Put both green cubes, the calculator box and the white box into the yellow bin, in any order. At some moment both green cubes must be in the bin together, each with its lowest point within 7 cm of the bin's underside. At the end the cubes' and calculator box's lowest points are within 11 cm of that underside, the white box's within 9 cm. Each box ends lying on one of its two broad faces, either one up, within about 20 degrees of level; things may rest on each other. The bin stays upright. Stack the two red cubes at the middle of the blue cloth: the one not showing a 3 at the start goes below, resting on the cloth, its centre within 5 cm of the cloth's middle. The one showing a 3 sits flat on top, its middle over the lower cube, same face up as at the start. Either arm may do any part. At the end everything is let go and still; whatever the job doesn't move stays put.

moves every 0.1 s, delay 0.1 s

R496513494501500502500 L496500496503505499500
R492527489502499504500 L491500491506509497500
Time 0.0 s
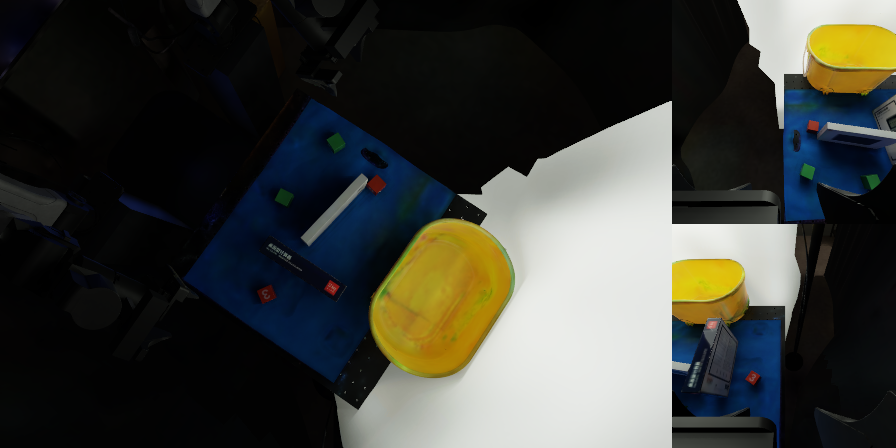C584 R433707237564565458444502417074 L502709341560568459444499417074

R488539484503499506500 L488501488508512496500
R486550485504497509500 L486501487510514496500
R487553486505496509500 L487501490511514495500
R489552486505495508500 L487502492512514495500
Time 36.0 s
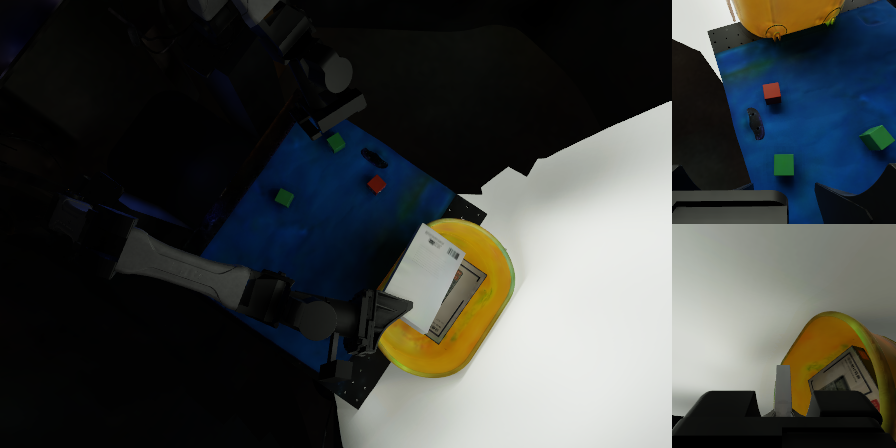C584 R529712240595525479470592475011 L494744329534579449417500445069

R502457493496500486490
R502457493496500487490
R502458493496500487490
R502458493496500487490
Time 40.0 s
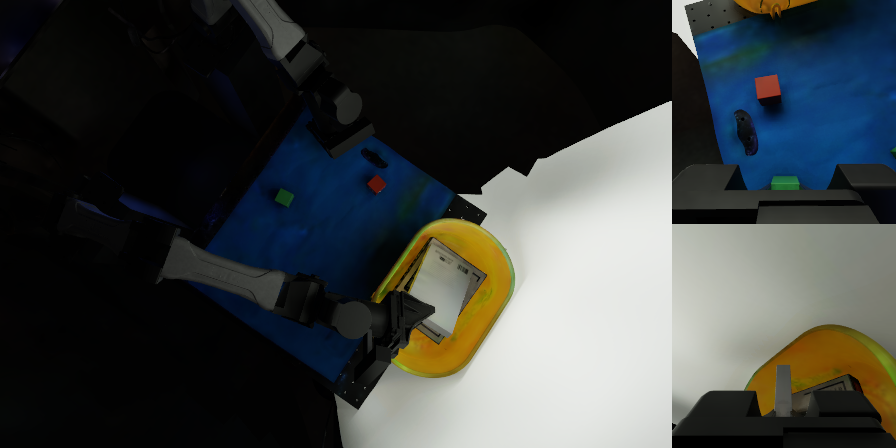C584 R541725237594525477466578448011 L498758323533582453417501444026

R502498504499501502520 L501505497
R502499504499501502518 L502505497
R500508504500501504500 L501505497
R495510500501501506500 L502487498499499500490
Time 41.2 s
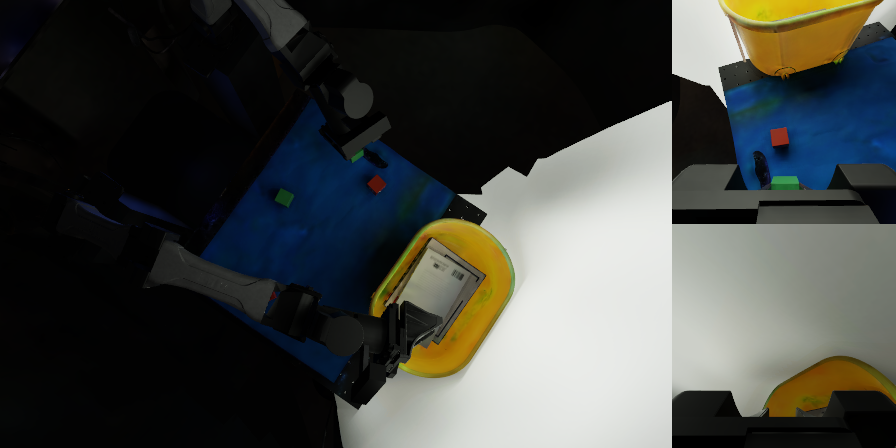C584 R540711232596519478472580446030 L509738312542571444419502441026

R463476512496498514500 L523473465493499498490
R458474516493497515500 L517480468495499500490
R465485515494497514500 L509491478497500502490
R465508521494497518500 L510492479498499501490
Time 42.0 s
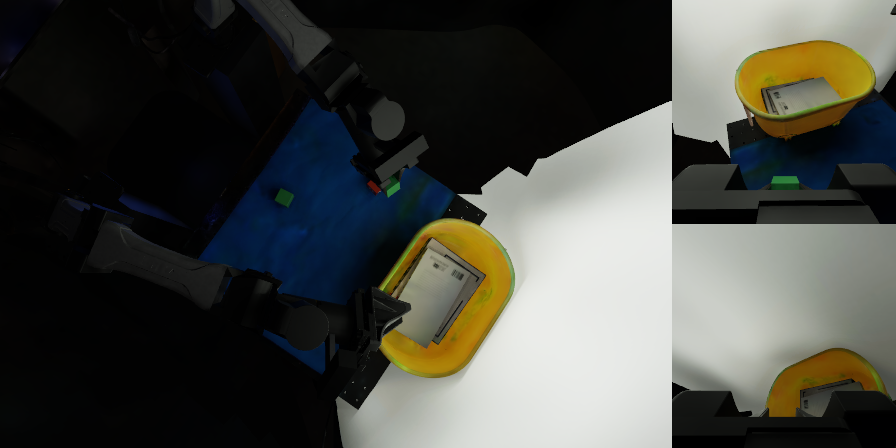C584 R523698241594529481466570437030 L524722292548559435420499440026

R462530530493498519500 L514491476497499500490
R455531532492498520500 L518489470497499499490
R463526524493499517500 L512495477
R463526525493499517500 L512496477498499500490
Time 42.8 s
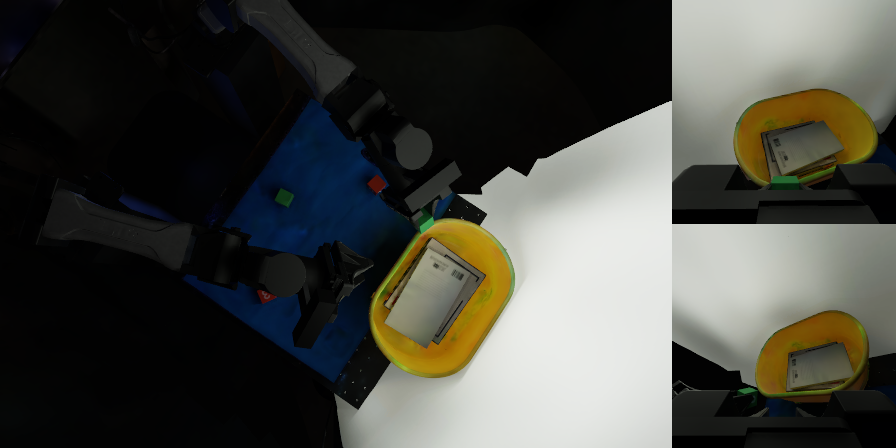C584 R509702257590541483460558429030 L536713275553548430421499439026

R457536525492499519511 L515506473497499500490
R451540528492499520507 L522506466496498499490
R458536523493499518500 L515510474
R458535522492499518508 L514516475497498500490
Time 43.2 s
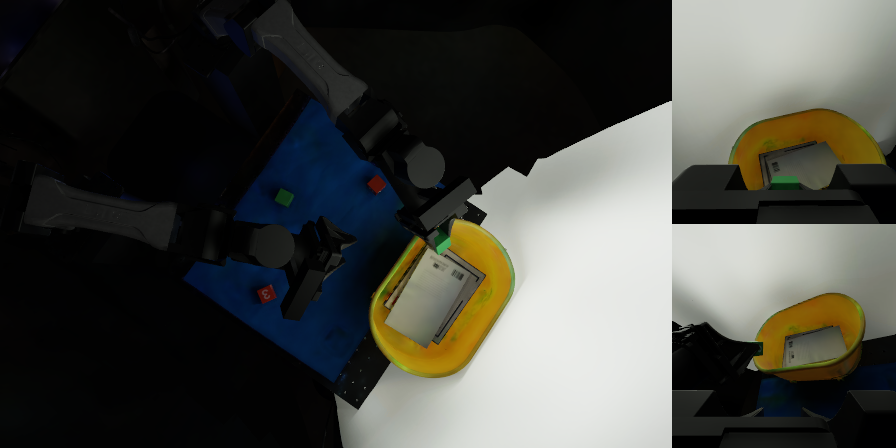C584 R502706265587547484458551425042 L543711266556541428422498438026

R456537521491499519508 L514521474497499500490
R449541525491499521505 L520521467495498498490
R455537520492499519500 L516518473495499498490
R455537520492499519507 L510528481
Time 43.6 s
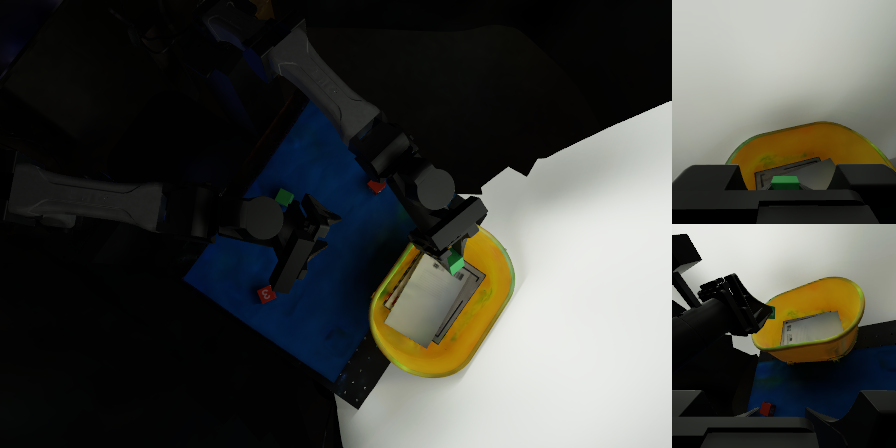C584 R495709274584552484457544421051 L549714258558536427422497437026

R453539519491499520507 L506535486500499501490
R447543522490499522505 L509539485
R453539518491499520500 L507537487
R452540517490498520508 L504544490502500502490
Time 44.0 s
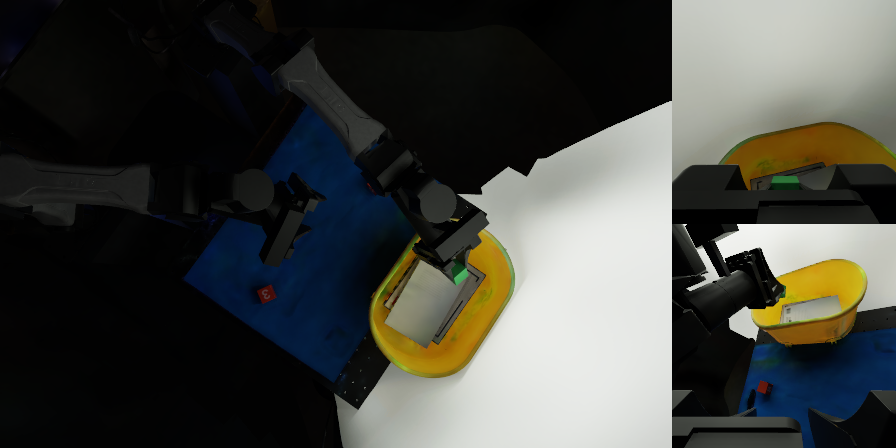C584 R488713282580557483456538418059 L552722254559535427423497436026

R451541514489499520508 L503543491502500503490
R446545517488498521506 L503543491502500502490
R452540514489498519500 L502538492
R452543513489498520506 L500529494
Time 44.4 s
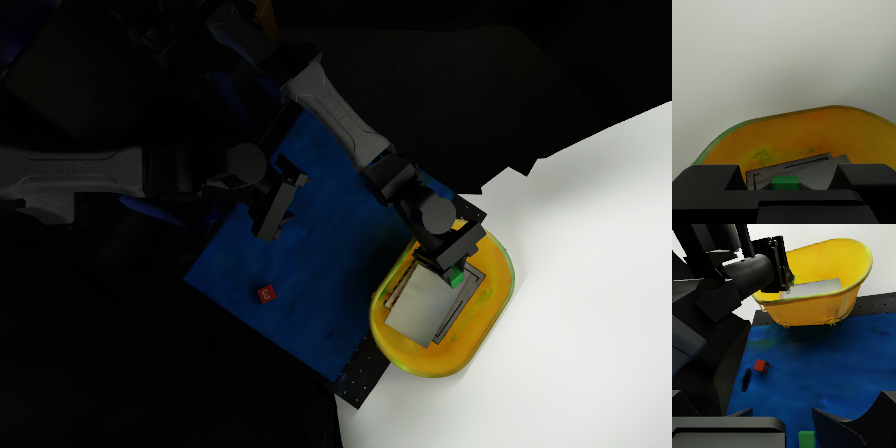C584 R481719290576563483456530415068 L553734252558538428423496436026

R453545510488499520506 L499515496
R451549509487499521500 L499504496
R454544507488499520500 L499502496
R460543500489499518500 L498503496
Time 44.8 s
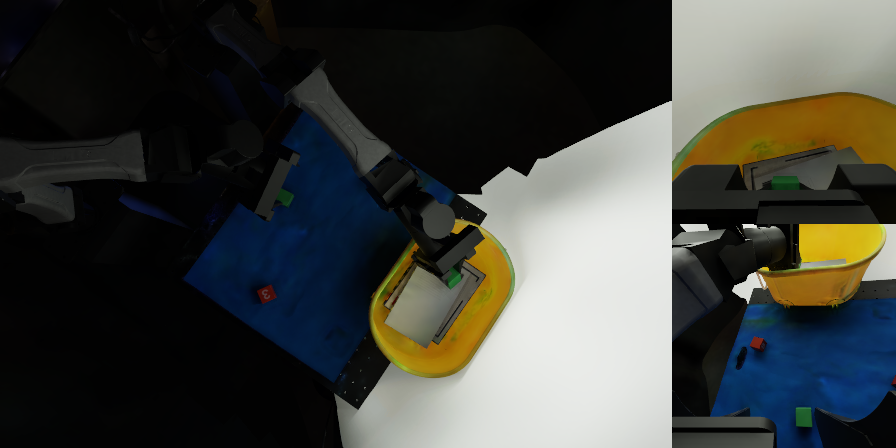C584 R474726297571568482458520412074 L554739252558540429423496436026

R467541493490501517500 L498504497
R469544490490501517500 L498504497
R472543492491500517500 L498504497
R472545493491500517500 L498504497
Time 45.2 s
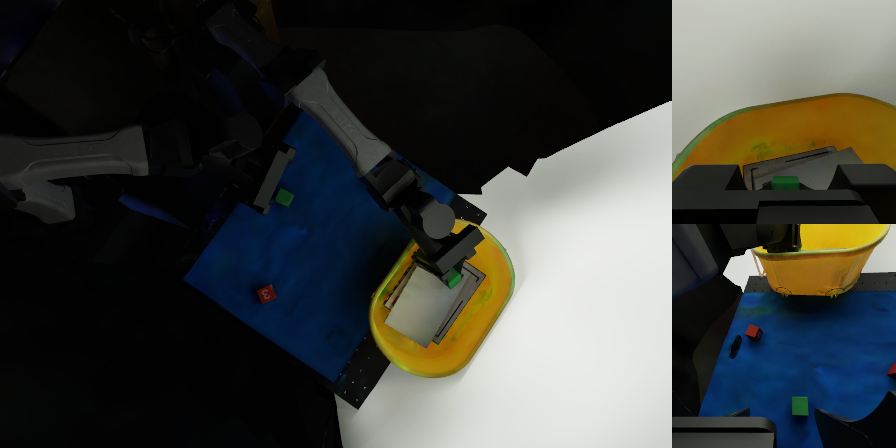C584 R472730298568570480457516411074 L554739252558539429423496436026

R472544494492500517500 L498504497
R472541494492499516500 L498504497
R473539493492499516500 L498504497
R473538493492499515500 L499505498
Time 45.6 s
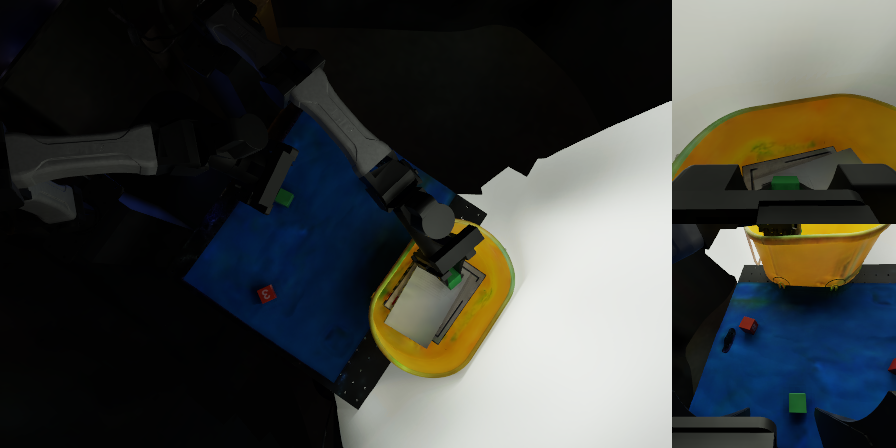C584 R471735298565573479457512411074 L554738252558539428423497436026

R473538494492499515500 L499505499
R473535494492499514500 L500505499
R474531493492499513500 L500505499
R475528493493500513500 L500505500
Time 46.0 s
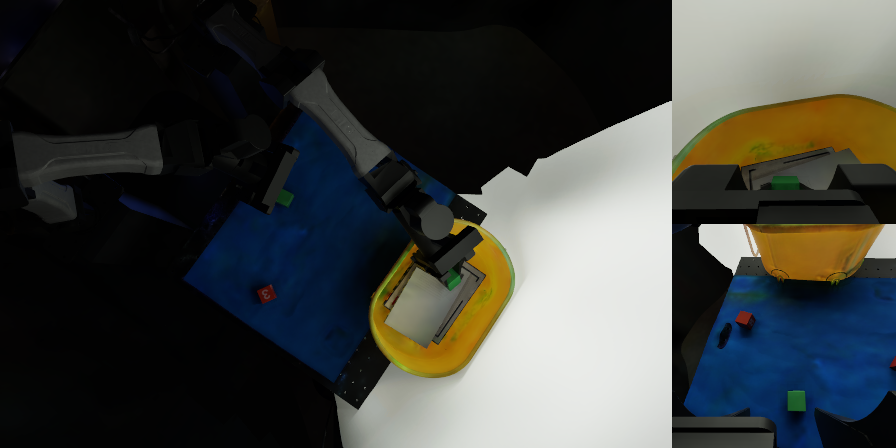C584 R470737299563575478457511410074 L553738251558539428423497436026

R475527492493500512500 L500505499
R475527492493500512500 L500505499
R475527492493499512500 L500505499
R475527492493500512500 L500505500
R475527492493500512500 L500505500
R475527492493500513500 L500505499
R475527492493499513500 L500505499
R475527493493499513500 L500505500
R475526493493499512500 L500505500
R475526492493500512500 L500505499
R475526492493500512500 L500505499
R475526493493500512500 L500505500
R475526493493499512500 L500505499
R475526493493499512500 L500505500
R475526493493499512500 L500505499
R475526493493499512500 L500505500
R475526493493499512500 L500505500
R477523493494499512500 L500505500
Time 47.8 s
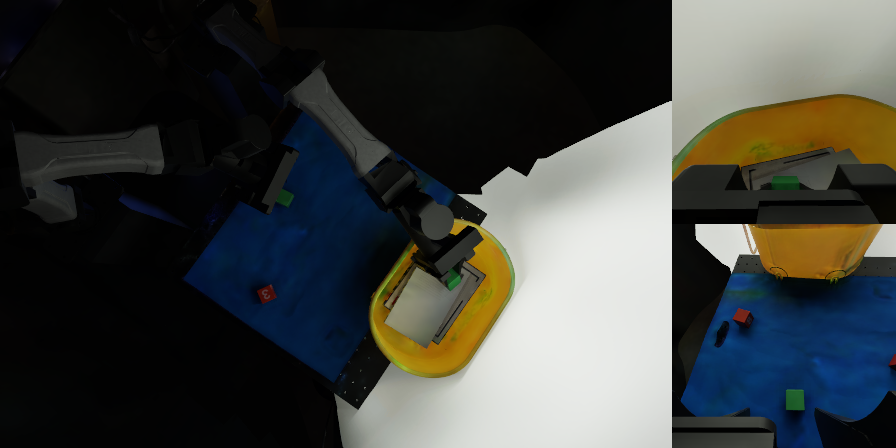C584 R469739298562575477456509410074 L553738251558539428423497436026

R480520493494500511500 L500505500
R480519493494500510500 L500505499
R481518493495500510500 L500505500
R481517494495499510500 L500505500
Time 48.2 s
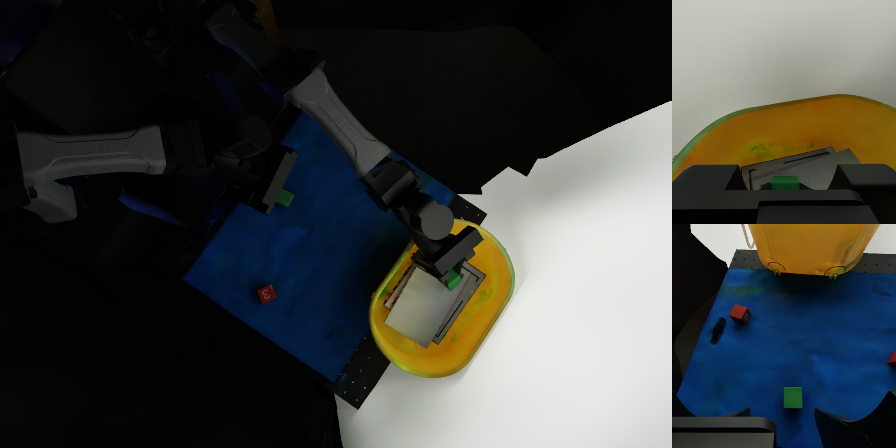C584 R469740298561576477456508410074 L553738251558539428423497436026

R481517494495499510500 L500505500
R493524490496499507500 L500505500500500501516
R506531486498499504500 L500505500500500501516
R508532486498499504500 L499505500501500501516
R506538485498499505492 L499506500
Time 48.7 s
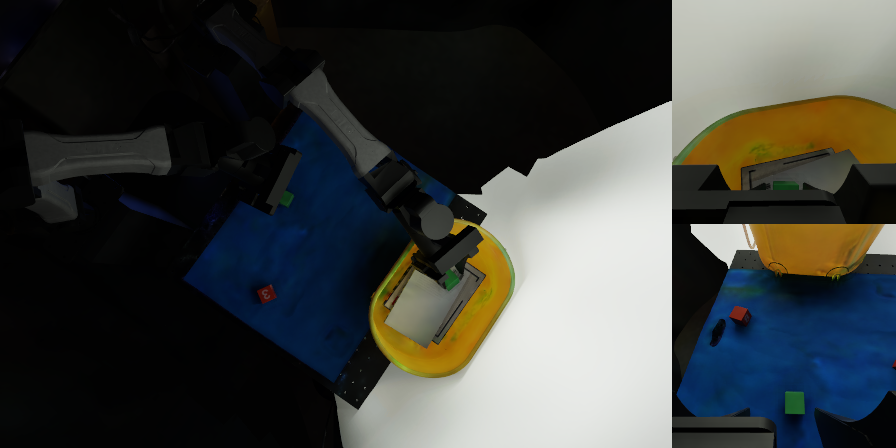C584 R473744297562575477456508411074 L553738251558538428423496436043

R503541488498498506492 L499506500
R496541493498498508500 L499491501499500500500
R489541496497498511500 L498476502498500498500
R484535497497498512500 L497467502497500498500
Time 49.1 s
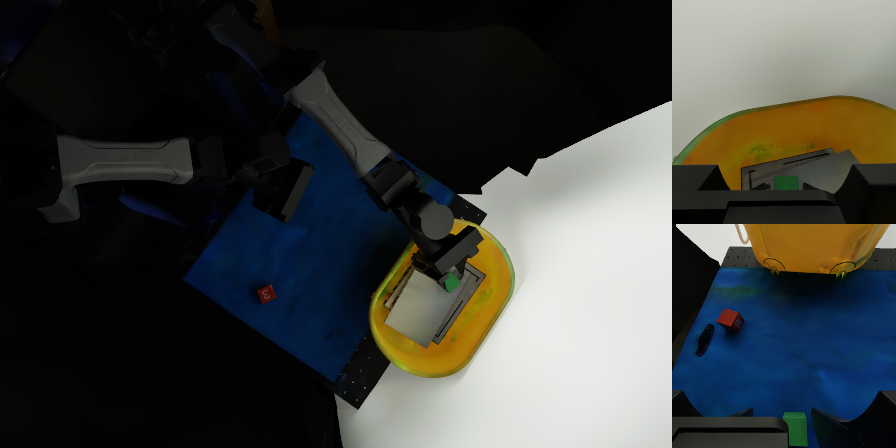C584 R476751295562575476456508411066 L553738251558538428423496436042

R481534498497498513487 L496453504496500496500
R479536499497498514487 L495439506495500495500
R478535500497498514500 L494432507494500495500
R480528499497498512460 L488431516497500497500
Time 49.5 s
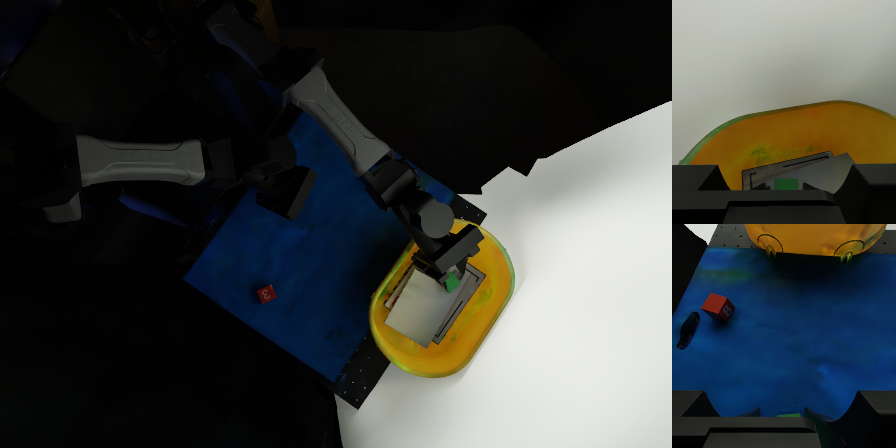C584 R475759295556579475455504411055 L553732251559536427423496436042

R482520498497498510460 L482437526500500499500
R483514498498498509460 L479449531503500501500
R483513498498498509474 L476465538505500503500
R483513498498498509474 L476478542506501504500
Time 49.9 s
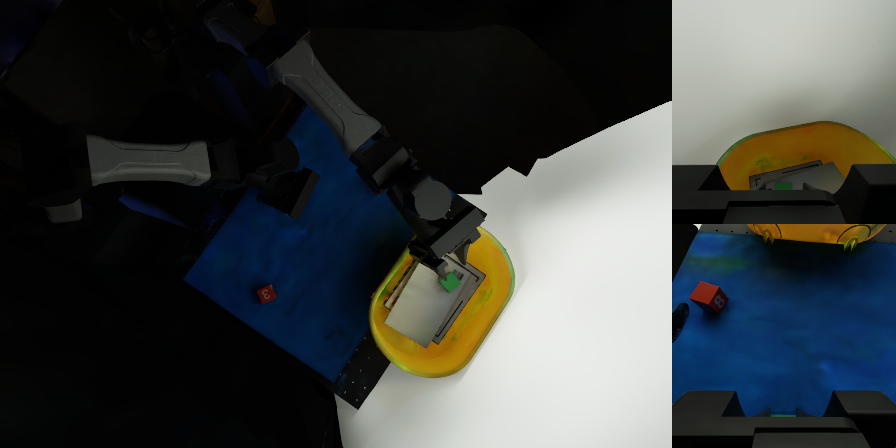C584 R475761295555580475455503411026 L549717256559534427423496436042

R483513498498498509474 L475489545508501505500
R483513498498498509490 L476491545507501504500
R483513498498498509490 L477490547507501503500
R483513498498499508490 L475489548507502503500
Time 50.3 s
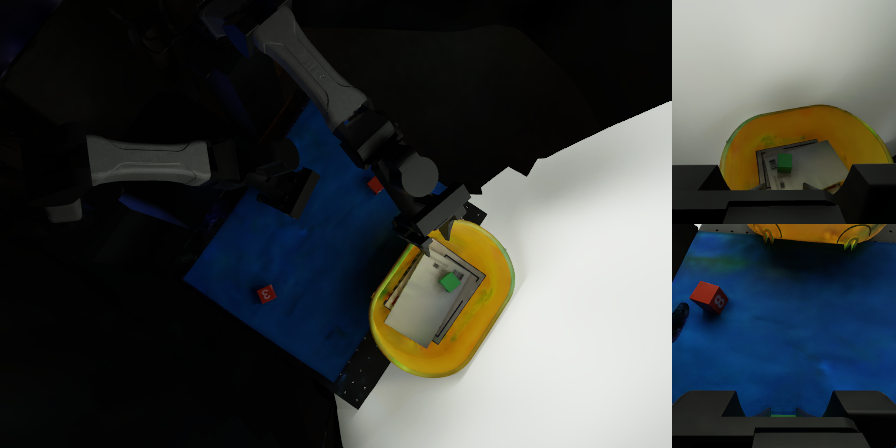C584 R475761295555580475455503411026 L541717267557543430424497435042

R485502498498499506490 L474487547506502502500
R487491498499499504490 L473488546506503502500
R488481498499499502490 L472491546506503503500
R494470494499499499490 L472494546506503503500
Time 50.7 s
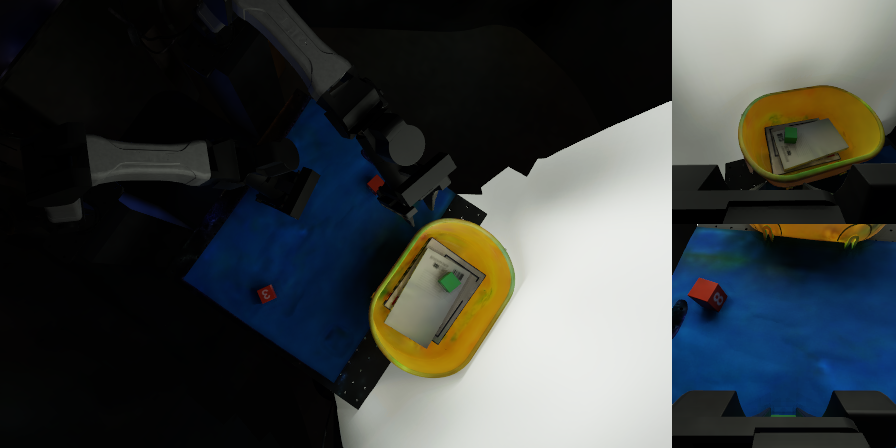C584 R473761294553581475456501410026 L533715282556549433424498435042

R503459491498498494490 L472497547506503504500
R513449489498498489490 L471499547507503504500
R524444484498498486490 L471499546507503504500
R530444477498498485490 L470499546507503504500
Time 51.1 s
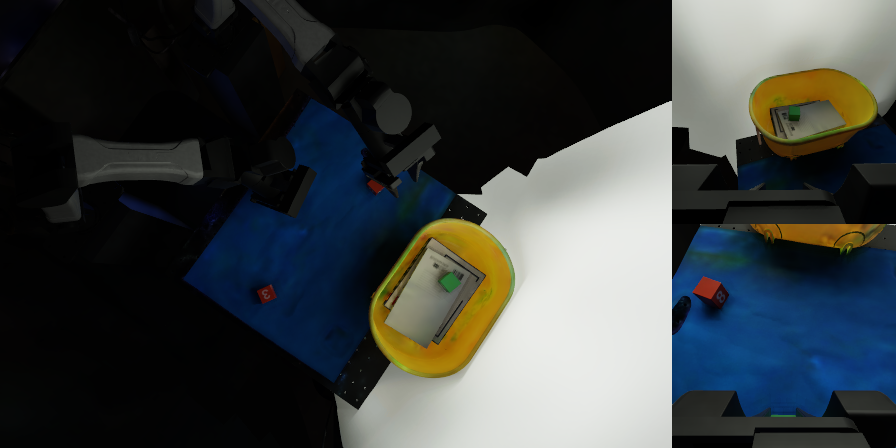C584 R472755293554581475458500409026 L527715294554554435424499435042

R532447473498498485490 L469500546506503504500
R523459479498499488490 L476499534505502503500
R524460481498498488490 L476500534505502504500
R528457481498497487490 L475501536506503504500
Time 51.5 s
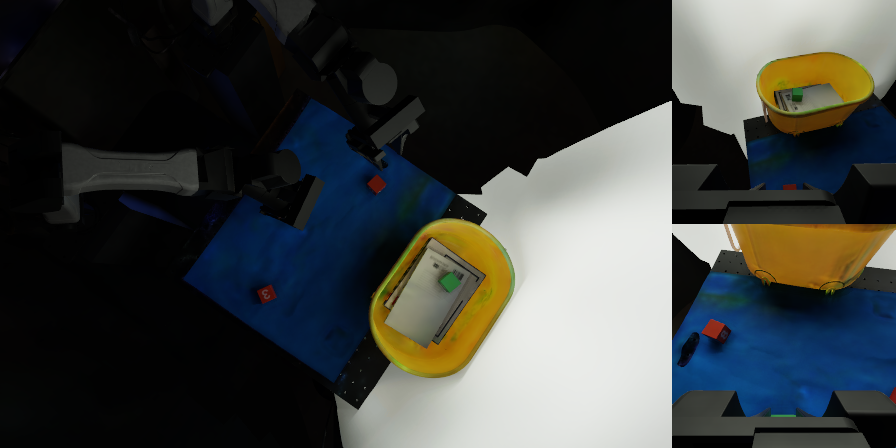C584 R480746286560576474459501409026 L521715305553558438424500435042

R535452477498497485490 L470505544507503505500
R529460479498498487490 L475503537506503504500
R529465478497498488490 L474501536505503504500
R529471479497497490490 L472502536505503504500
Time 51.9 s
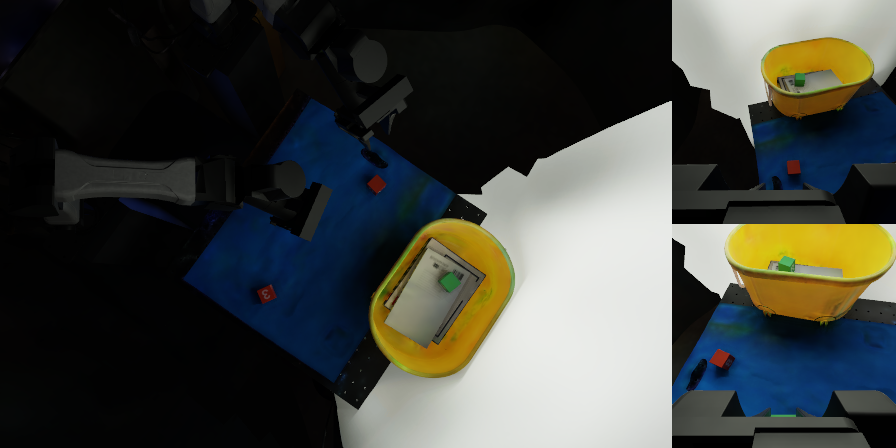C584 R487736280568569474461504408026 L515715314551562440424500435042

R533470476497497489490 L468504543506503505500
R527475479498498491490 L473503534505503505500
R527475477498499491490 L481502521504503504500
R529474477497498490490 L487503510503503503500
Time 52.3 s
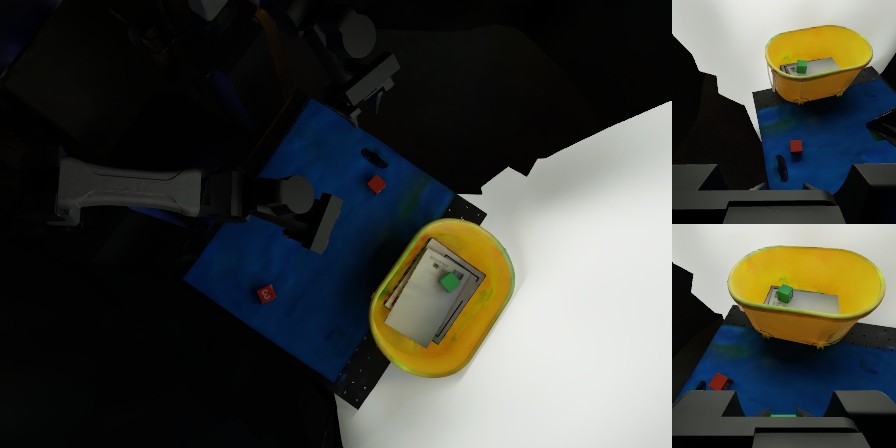C584 R495730274573564475463505407026 L510715324550564442424501435042

R534472474497497489490 L489505508502503503500
R525477479497498491490 L490504507502503503500
R526476477497498490490 L490504506502503502500
R528475476497498490490 L490503506502502502500
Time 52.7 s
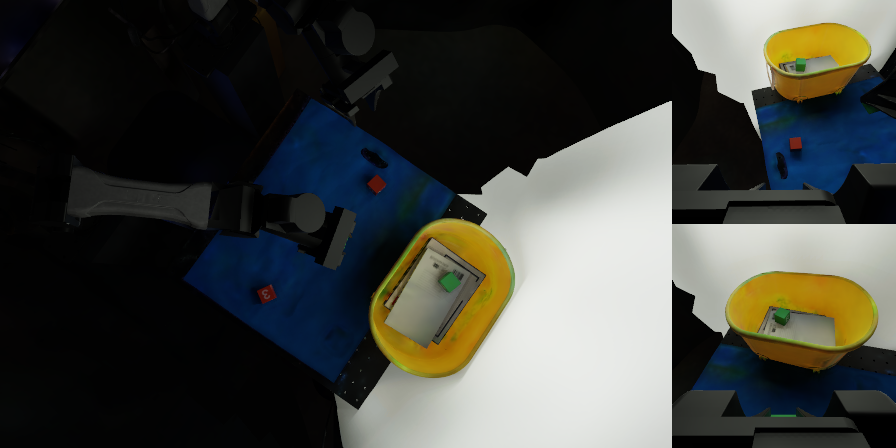C584 R503725267577559475465506407026 L509715325549565442423501436042

R535472473497498488490 L490503506502502502500
R528476477497499490490 L491503507502502502500
R527478476497498490490 L491503507502501502500
R529478475497498490490 L491503507502501502500
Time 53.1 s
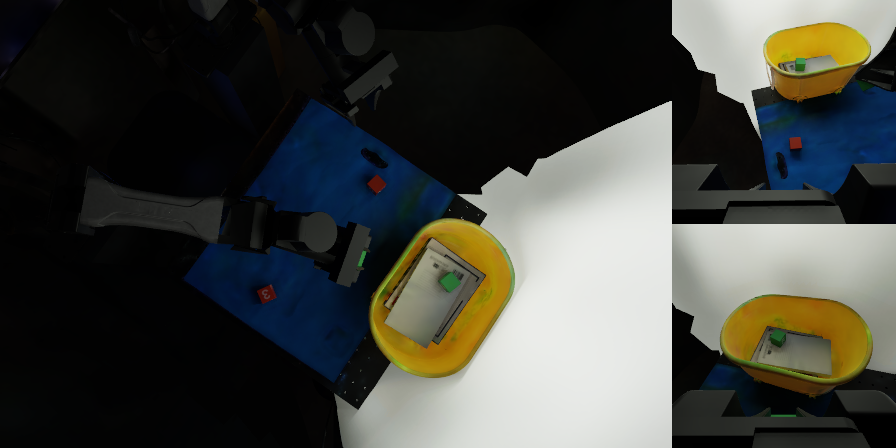C584 R511720259582552475467506406026 L509715325549565442423501436042

R535477471497497488490 L491503507501501502500
R526481476497498490490 L492503508502501502500
R525485475497498490490 L492503508501501502500
R528486475497498490490 L492502507
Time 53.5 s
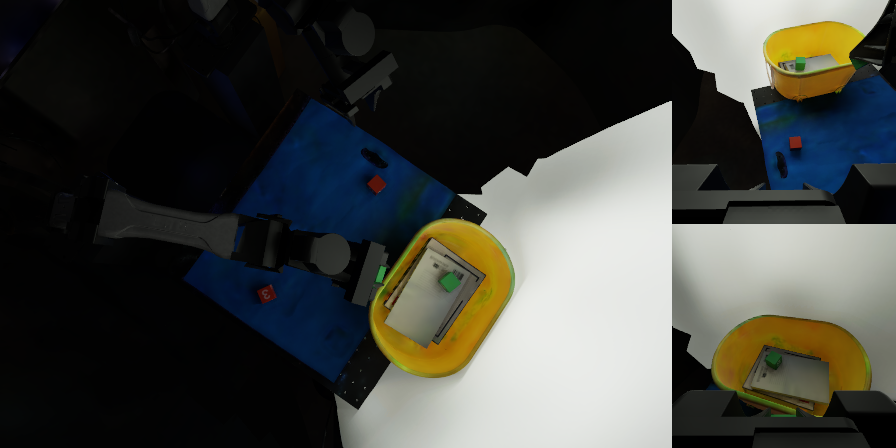C584 R519717253585546476469507405026 L509715325549566442423501436042

R537485471496497487490 L492502507
R538490467496497486490 L491502506
R536496465496497486490 L491501506
R536499466496497486490 L492500505
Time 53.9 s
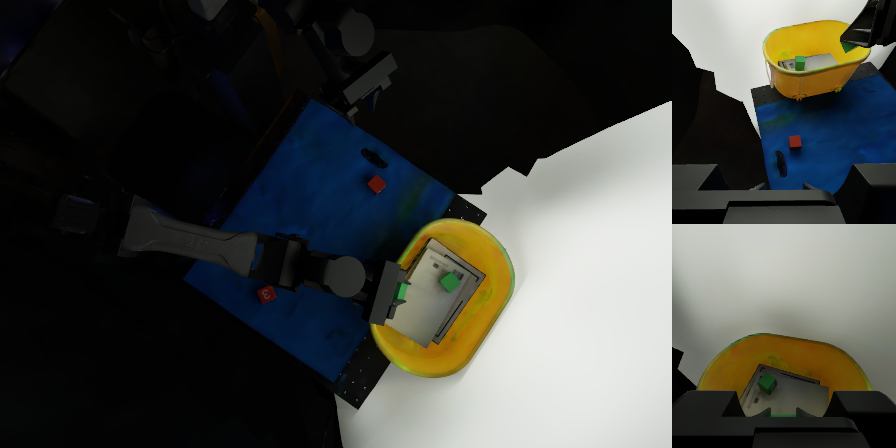C584 R531717243590536477473508404026 L509716325548566442423501436042

R532508473497497488490 L494499504
R527516480497497490490 L494500504
R521520486498497493490 L494499504
R515509492498498494490 L494500504
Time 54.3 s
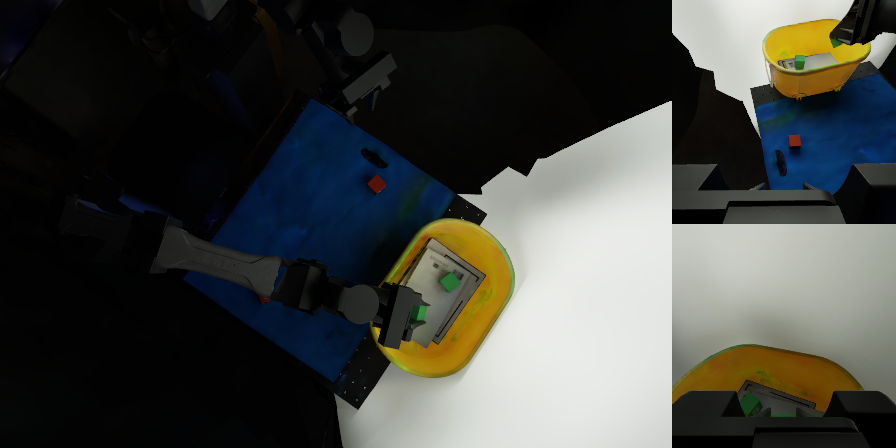C584 R538724236593530479475509404026 L508716325548566442423501436042

R510505494498499495490 L494500504
R506501494498500496490 L494499504
R506499493498501495490 L494499504
R506504493498501496490 L494500504
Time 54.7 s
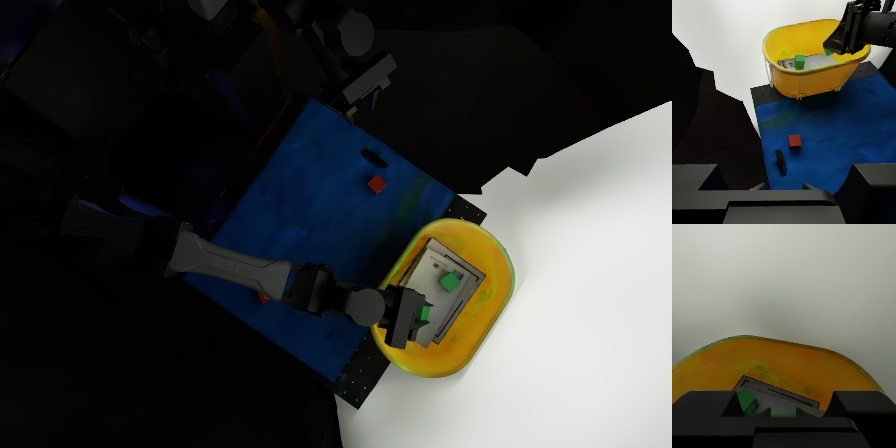C584 R541731236593530481477509403026 L508716325548566442423501436042

R506509494 L494500504
R505511494499501499490 L494500504
R504510494 L494499504
R503507494 L494500504
